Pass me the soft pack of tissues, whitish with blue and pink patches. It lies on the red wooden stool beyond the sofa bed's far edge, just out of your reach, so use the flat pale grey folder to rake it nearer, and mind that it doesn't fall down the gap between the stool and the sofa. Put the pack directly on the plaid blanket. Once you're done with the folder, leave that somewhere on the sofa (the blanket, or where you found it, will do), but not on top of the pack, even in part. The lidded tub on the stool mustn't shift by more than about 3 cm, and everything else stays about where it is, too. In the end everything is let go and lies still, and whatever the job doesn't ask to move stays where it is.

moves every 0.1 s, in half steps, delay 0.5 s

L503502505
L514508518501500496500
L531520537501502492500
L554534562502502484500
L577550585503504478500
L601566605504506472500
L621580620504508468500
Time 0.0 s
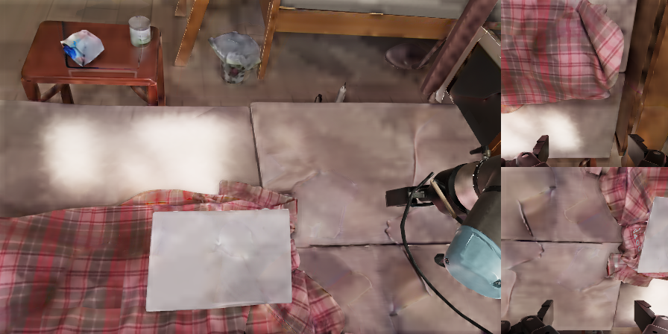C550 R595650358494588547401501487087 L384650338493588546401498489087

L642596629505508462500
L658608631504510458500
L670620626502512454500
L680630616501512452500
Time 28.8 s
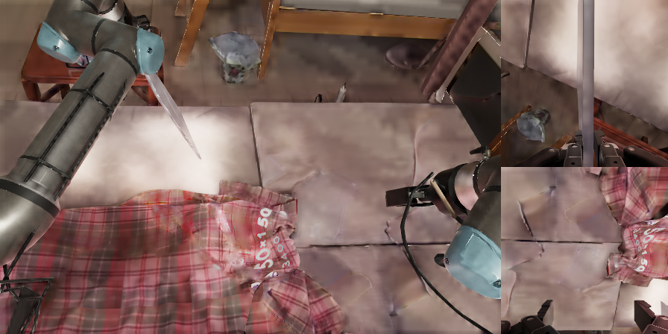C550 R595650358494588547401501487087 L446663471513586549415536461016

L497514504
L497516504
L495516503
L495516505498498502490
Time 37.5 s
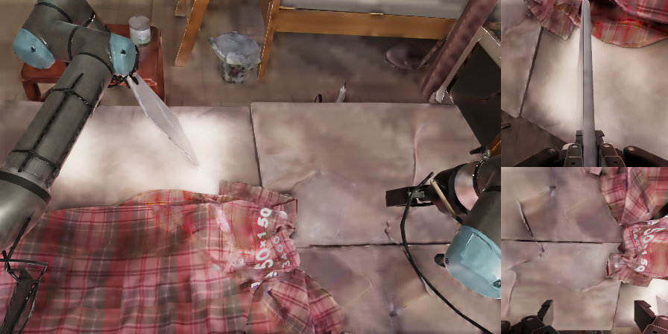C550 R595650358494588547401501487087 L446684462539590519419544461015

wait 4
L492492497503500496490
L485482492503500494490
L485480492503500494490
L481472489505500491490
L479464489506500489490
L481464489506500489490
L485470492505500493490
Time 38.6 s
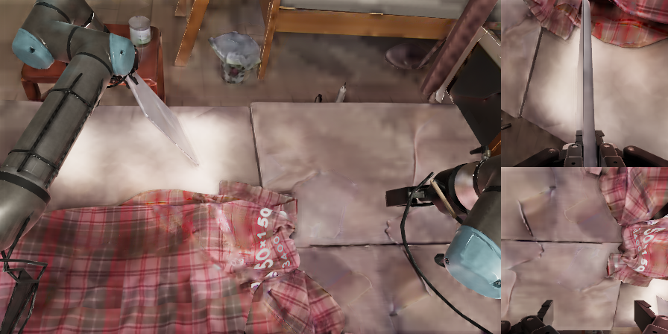C550 R595650358494588547401501487087 L445684462540590519419544461015

L491478495505500495490
L496484497
L500488500
L502490500
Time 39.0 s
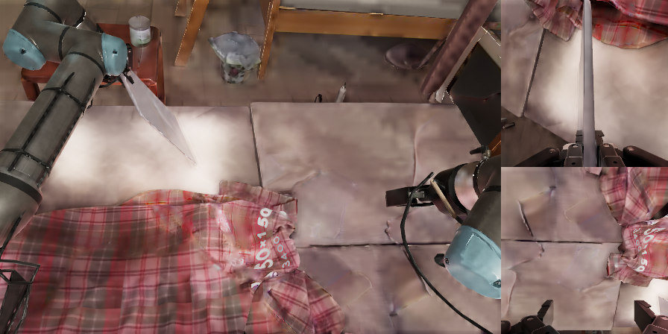C550 R595650358494588547401501487087 L442682460543588520421547461015

L502490500
L502492500
L502494500
hold
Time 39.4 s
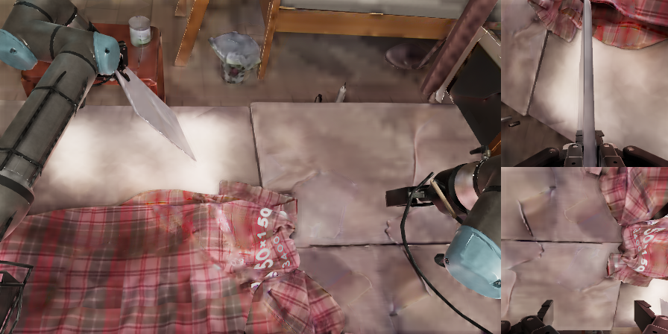C550 R595650358494588547401501487087 L441680460544587521422549462015

hold
hold
hold
hold
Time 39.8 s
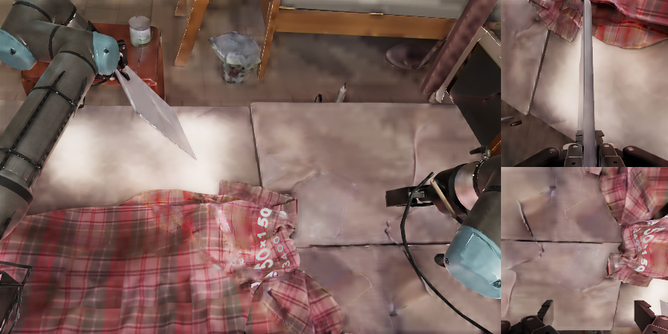C550 R595650358494588547401501487087 L441679460545587522422550462015

L496500501
L484496510502492498490
L467488518507484493490
L446480529514474490490
L422470536518464484490
L400458537525458479490
L382450534528450476490
L367440526532448470490
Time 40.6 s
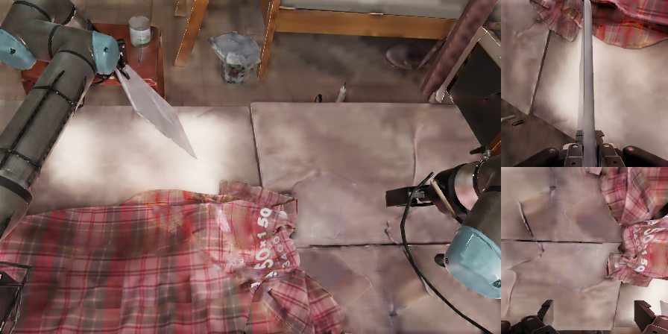C550 R595650358494588547401501487087 L440679460545586523423551462015

L359434515533446468490
L353430500535446464490
L355428484535448464490
L361428471533452464490
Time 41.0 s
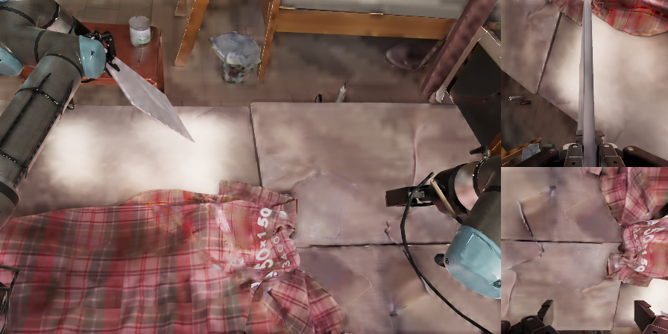C550 R595650358494588547401501487087 L431675465546581537433559455015

L372432460531456466490
L387440456528464470490
L407450457524470475490
L432462464519478480490
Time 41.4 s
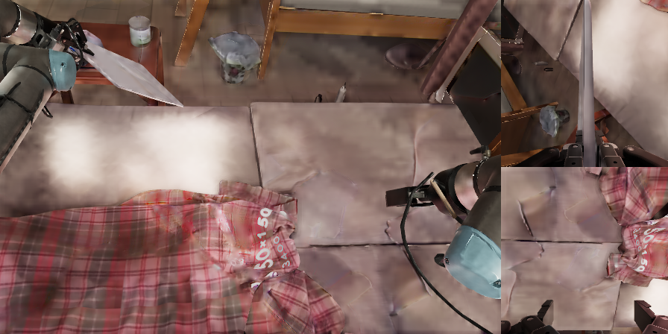C550 R595650358494588547401501487087 L414667467545568558452573452015

L455476476512486487490
L474486484507492493490
L487494492503496496490
L493498495
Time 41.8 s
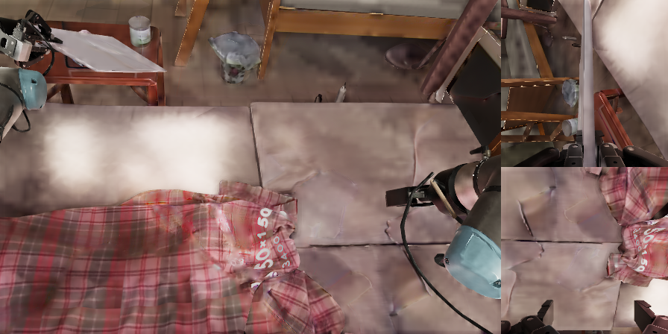C550 R595650358494588547401501487087 L399659462542553573471585455015

L496500497
hold
hold
hold
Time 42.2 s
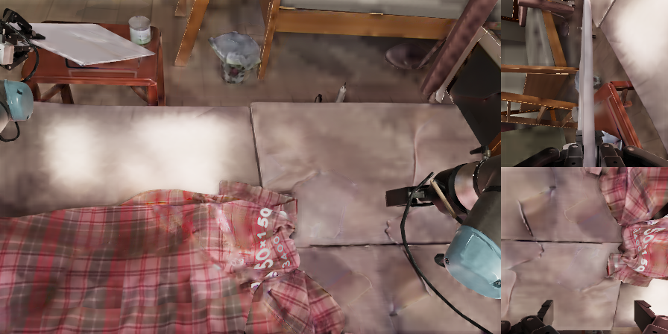C550 R595650358494588547401501487087 L394656460540547578478588458015

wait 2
L498502516502496500490
L488514555506488503490
L475528612512472504490
L463550668518456504490
L453566708526442504490
L449576725533432498490
L450584715537428495490
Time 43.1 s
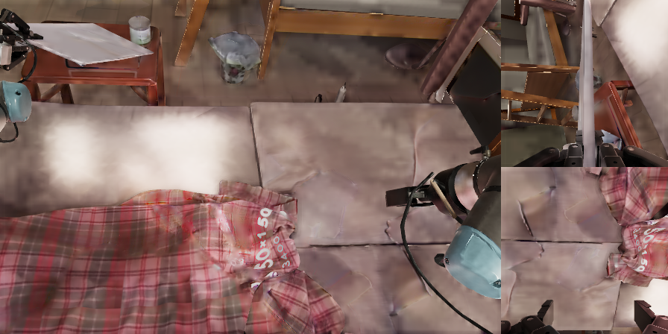C550 R595650358494588547401501487087 L393656460539547579479588458015

L456586688538428489490
L464580646536436487490
L474566601530450488490
L483548562521468491490
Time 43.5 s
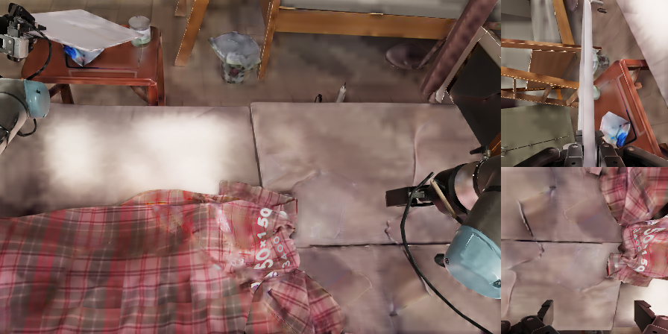C550 R595650358494588547401501487087 L388661480523541588485591462015

L491532533513482494490
L498520518506490497490
L499512508
L501510504
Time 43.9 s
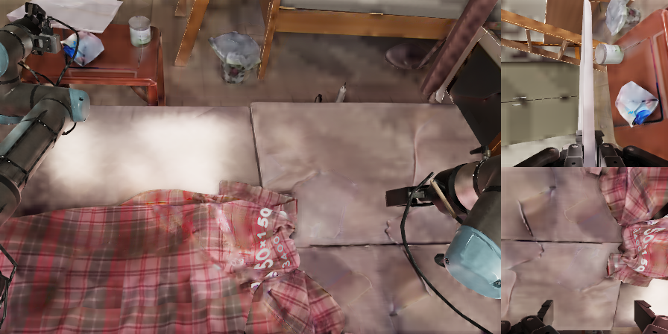C550 R595650358494588547401501487087 L383670502497526597498597474015

L502508502
L502506502
L502504502
hold
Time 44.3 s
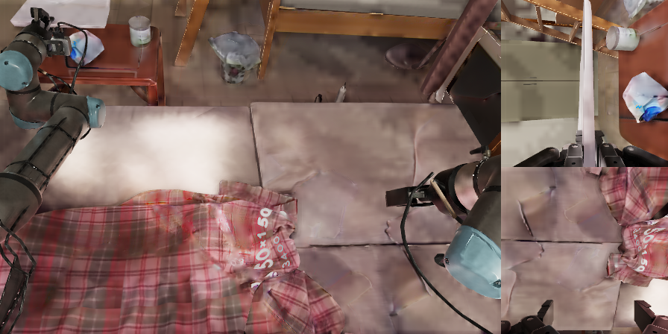C550 R595650358494588547401501487087 L382673506490521597502598479015

hold
hold
hold
L499510506492500499490
